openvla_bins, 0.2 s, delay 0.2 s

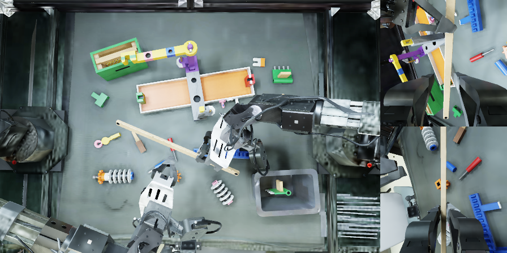R 24 77 589, -47 54 70, 30 -65 70, 8. L -48 90 534, 28 -60 75, -26 71 66, 26. Camera 717, 0 -7 -100

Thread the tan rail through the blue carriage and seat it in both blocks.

128 126 126 129 127 128 0 128 129 126 128 128 128 106
